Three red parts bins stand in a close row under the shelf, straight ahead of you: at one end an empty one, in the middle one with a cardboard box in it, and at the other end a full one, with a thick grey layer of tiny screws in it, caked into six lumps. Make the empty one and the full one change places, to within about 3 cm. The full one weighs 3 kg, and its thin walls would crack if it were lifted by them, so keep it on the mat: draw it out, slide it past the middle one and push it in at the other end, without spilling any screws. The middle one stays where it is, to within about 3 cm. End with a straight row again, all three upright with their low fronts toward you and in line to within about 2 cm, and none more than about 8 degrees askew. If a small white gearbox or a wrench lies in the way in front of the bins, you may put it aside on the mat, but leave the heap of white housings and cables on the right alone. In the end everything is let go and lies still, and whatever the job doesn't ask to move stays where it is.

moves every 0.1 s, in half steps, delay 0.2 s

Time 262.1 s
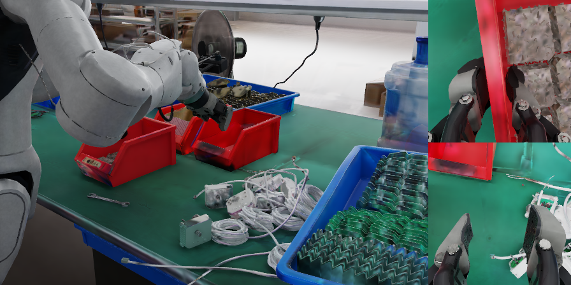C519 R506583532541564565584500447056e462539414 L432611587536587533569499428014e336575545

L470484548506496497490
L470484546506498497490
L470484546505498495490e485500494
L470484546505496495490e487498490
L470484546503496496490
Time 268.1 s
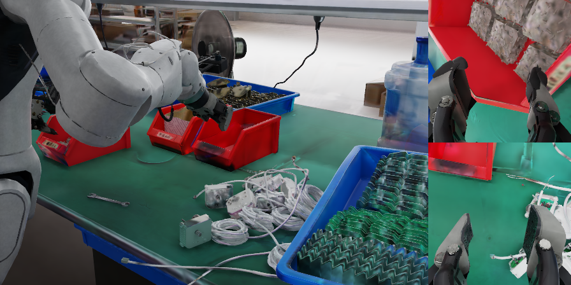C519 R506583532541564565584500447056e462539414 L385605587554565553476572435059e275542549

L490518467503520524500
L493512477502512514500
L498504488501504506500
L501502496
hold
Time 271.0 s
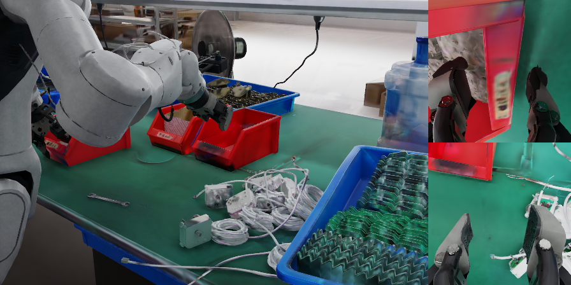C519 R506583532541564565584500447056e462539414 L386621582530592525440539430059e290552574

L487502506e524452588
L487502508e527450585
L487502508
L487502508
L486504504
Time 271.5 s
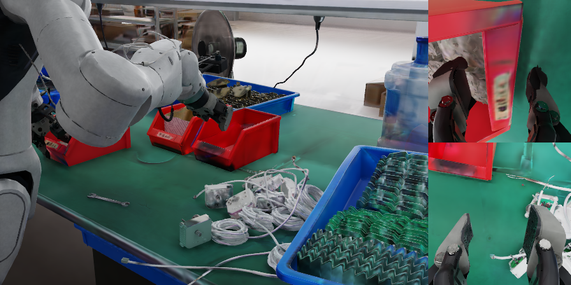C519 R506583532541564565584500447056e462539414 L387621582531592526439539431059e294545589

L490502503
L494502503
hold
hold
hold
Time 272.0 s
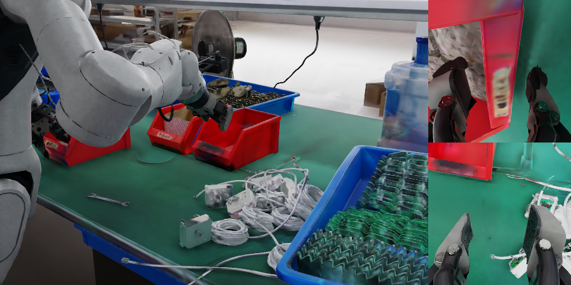C519 R506583532541564565584500447056e462539414 L385622582529592526440539430059e295543592

hold
L500500500498500500460
L500500500498500500460
L500500502500500498460
L500500500500500500466
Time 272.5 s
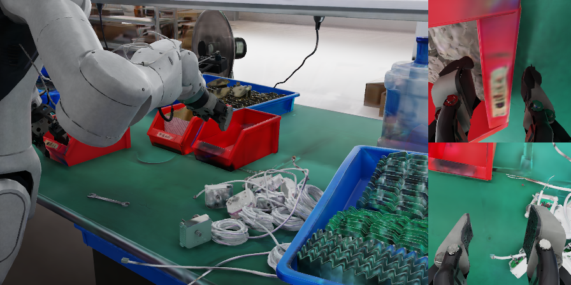C519 R506583532541564565584500447056e462539414 L385622582529592525440538430041e296543593

L500500500500500500466
L500500502500500500467
hold
hold
L500496502
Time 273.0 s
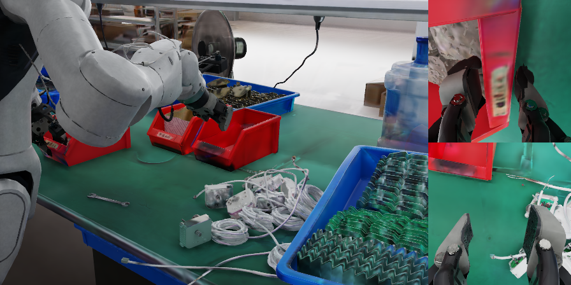C519 R506583532541564565584500447056e462539414 L385621582529592525440538430032e295542593

L500490502
L500484502
L505482505502500498474
L505482505502498498474
L507486505502498498474
L509488507
L509488507
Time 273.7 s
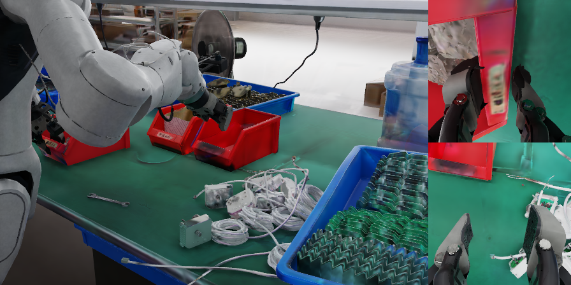C519 R506583532541564565584500447056e462539414 L384620581528593524439537430027e295542593

L509488507
L509488507
L509490505
L509492505
L509494507
L509496507
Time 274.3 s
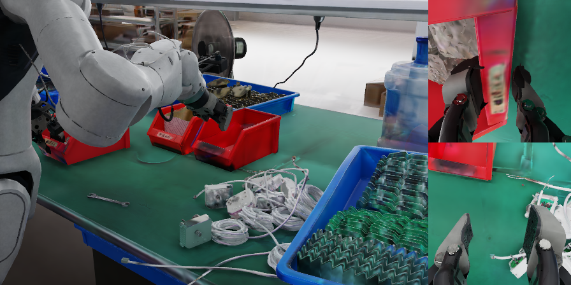C519 R506583532541564565584500447056e462539414 L384620581528593525440537429027e295542593

L511496511
L512496515
L515498518
L517498520
L517498522
L517498522
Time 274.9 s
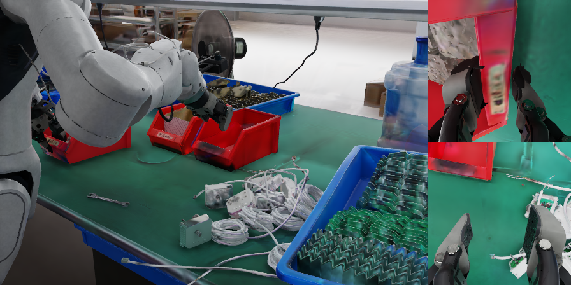C519 R506583532541564565584500447056e462539414 L385619582528593524440537429027e296542593

L515498518
L512498517
L508500513
L506500511
L505500509
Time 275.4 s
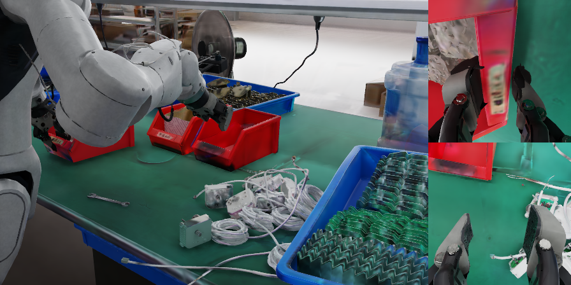C519 R506583532541564565584500447056e462539414 L387619585529593524440537429027e297542594

L505500509
L505500509
L505500509
L505500509
L505500509
L505500509
L505500509
L505500509
L505500509
L505500509
L506500511
L508498515
L511498519
L513498520502498500490
L517498524
L518498526504496499490
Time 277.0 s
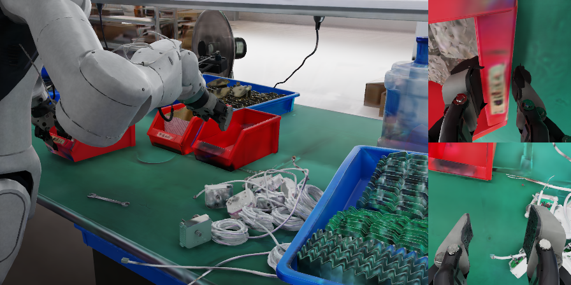C519 R506583532541564565584500447056e462539414 L388619586529593524440537429027e298543594

L518498532
L518498532
L521498534
L523498535502496498490
L523498533
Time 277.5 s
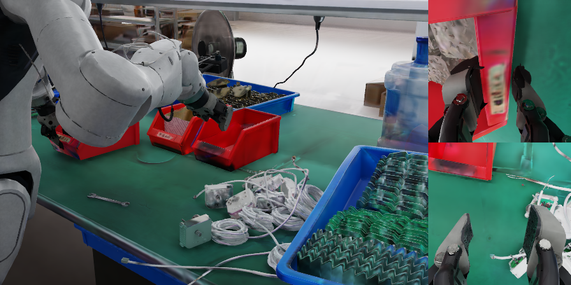C519 R506583532541564565584500447056e462539414 L391619589528593525441537428027e300544595

L521498536
L519498536
L521496536
L521496534
L523496533
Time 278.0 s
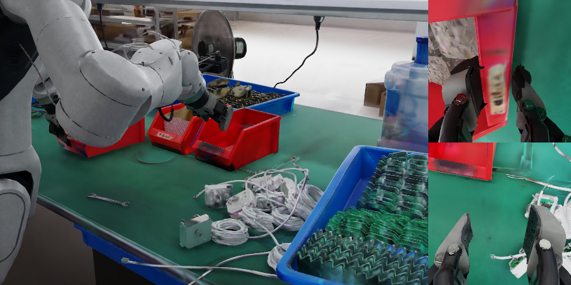C519 R506583532541564565584500447056e462539414 L396619595528593525442537427027e303545596

L523498533
L523496533
L521496534e518496514
L521496534e518494514
L521496534
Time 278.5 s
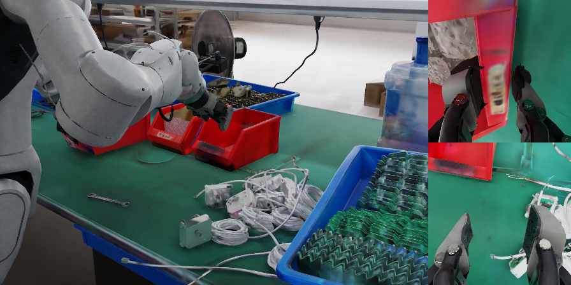C519 R506583532541564565584500447056e462539414 L400619600528593525442537427027e306546597

L520498532
L520498530
L521496534
L523496535
L523494535
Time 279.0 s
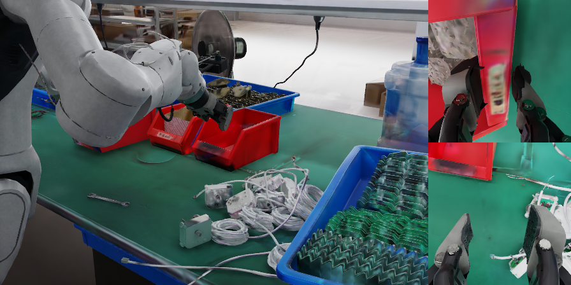C519 R506583532541564565584500447056e462539414 L404619605528593525442537428027e310546600

L523494533
L523494533
L523494533
L523494535
L521494536
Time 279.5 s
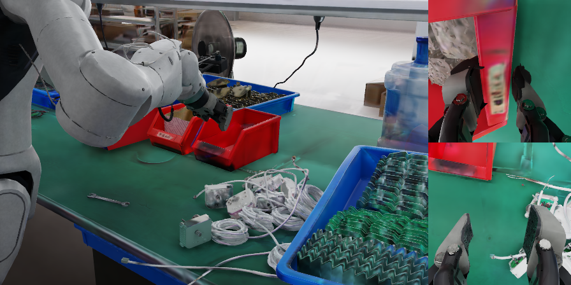C519 R506583532541564565584500447056e462539414 L408619610528593525442537428027e313546601

L521494536
L523492533
L523492533
L523492533
L523494535
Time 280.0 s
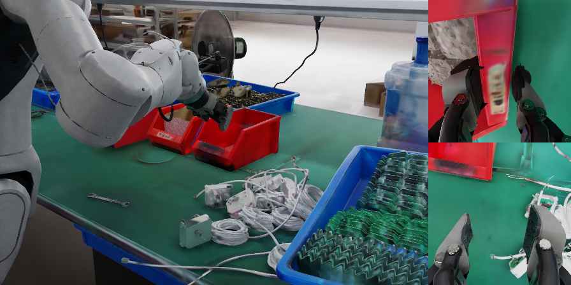C519 R506583532541564565584500447056e462539414 L412619615528593525442537428027e317547602

L521494536
L521492536
L521492536
L523492535
L523492535
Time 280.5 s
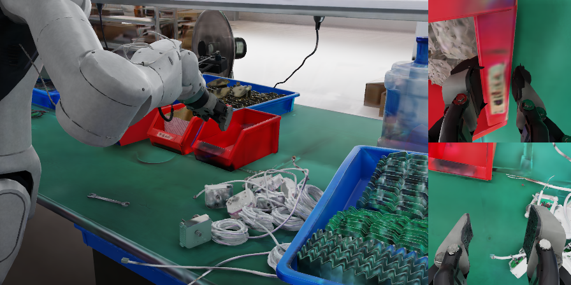C519 R506583532541564565584500447056e462539414 L416619620528593525442537428027e320547603

L521492536
L521490536
L521490536
L523490535
L523490535
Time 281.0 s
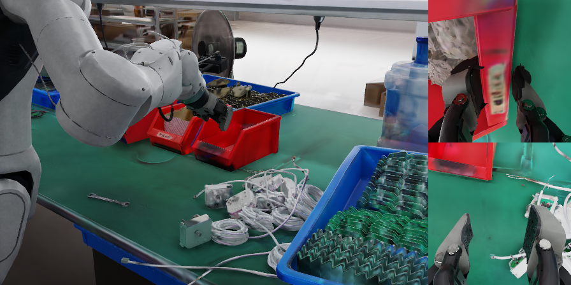C519 R506583532541564565584500447056e462539414 L420619625528593525442537428027e325547604

L521492536
L521492536
L521490536
L521490536
L521490536
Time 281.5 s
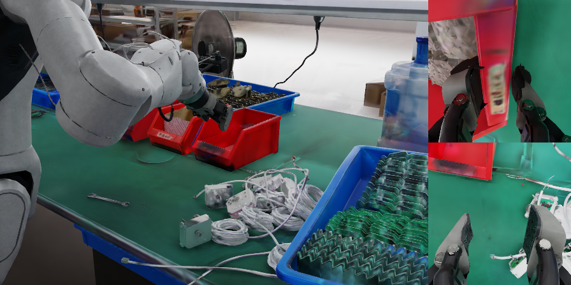C519 R506583532541564565584500447056e462539414 L424619630528593525442537428027e329547604

L521490536e524482513
L518490532e520482514
L514492528
L509496519
L504498514
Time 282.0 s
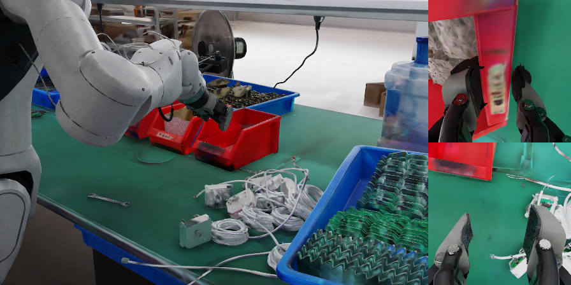C519 R506583532541564565584500447056e462539414 L428618635528593525442537428028e333545606

L501504510
L501508506
L501512504
L498516502
L496514503e503494504
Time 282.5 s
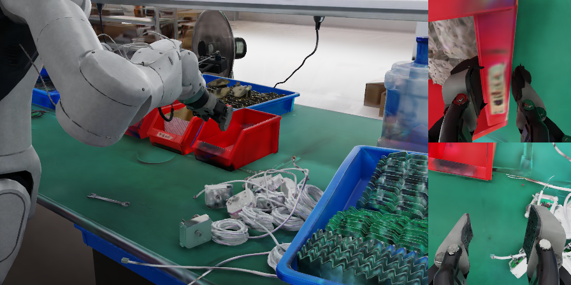C519 R506583532541564565584500447056e462539414 L429619636529592526442538428027e335545606

L496510503e503492506
L497504504
L497502504
L497502504
L497502504
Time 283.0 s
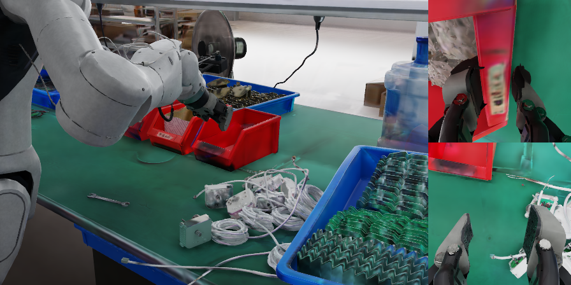C519 R506583532541564565584500447056e462539414 L429621636529592526442539428027e335544606

L497502504
L497502504
L497502504
L497502504
L497502504
L497500504
L497500504
L497500504
L499500504500500502530
L499502504500500502530
L498502502502500500525
L492514489498502502507
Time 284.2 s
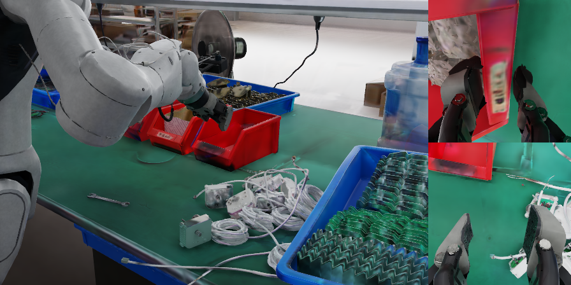C519 R506583532541564565584500447056e462539414 L429619638529592527443540428049e335544607

L492516483
L494512489
L497508492
L492490489
L488472483
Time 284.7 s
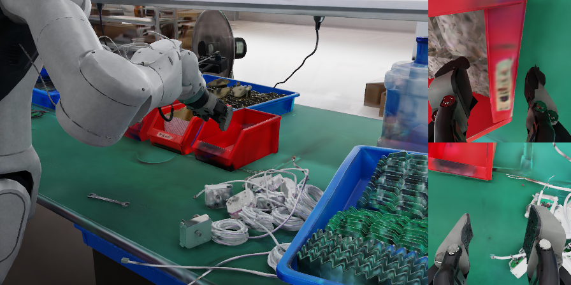C519 R506583532541564565584500447056e462539414 L429620637529592527442539428055e334544607

L478448475505500495500
L471432465511500490500
L466434454516504486500
L465438452520504483500
L471456462514502486500
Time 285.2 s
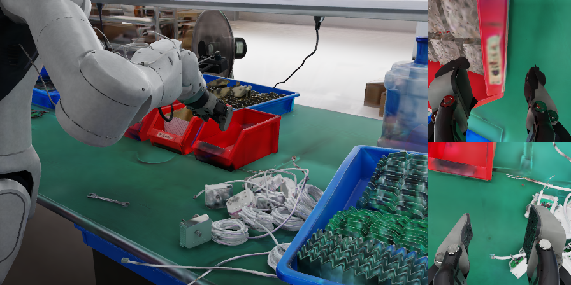C519 R506583532541564565584500447056e462539414 L424610631532589531444545430055e326542607

L480470470509502491500
L489484489505502495500
L496494497
hold
hold
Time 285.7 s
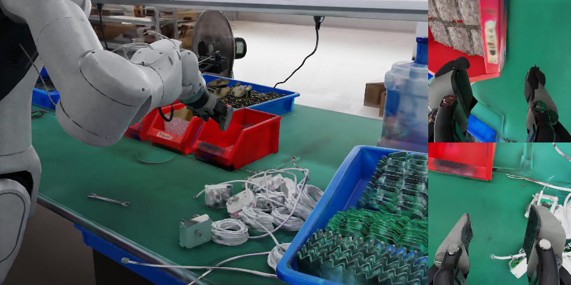C519 R506583532541564565584500447056e462539414 L419602624540583539447556436055e315539606

hold
hold
hold
hold
hold
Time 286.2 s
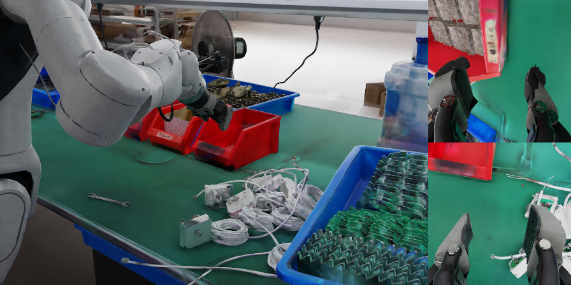C519 R506583532541564565584500447056e462539414 L418602624540583539447556436055e315539606

hold
hold
hold
hold
hold
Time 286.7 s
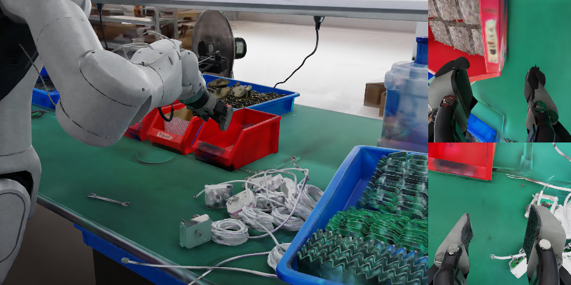C519 R506583532541564565584500447056e462539414 L418601624540583539447556436055e315539606

hold
hold
hold
hold
hold
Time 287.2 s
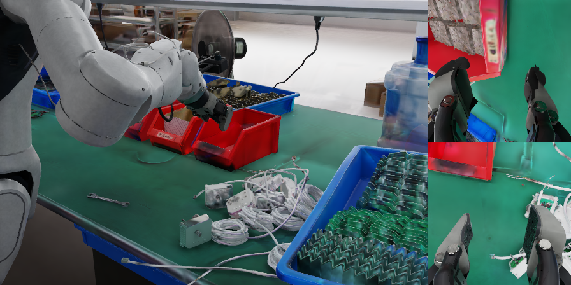C519 R506583532541564565584500447056e462539414 L418601624540583539447556436055e315539606

done
